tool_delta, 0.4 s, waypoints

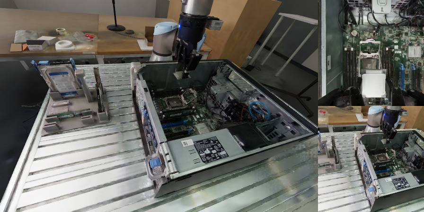R 113 233 400, 7 100 -3, 28 -5 -96, 42. Camera 415, 9 72 69, 99 -12 0

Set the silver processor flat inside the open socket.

R500495595499500501460
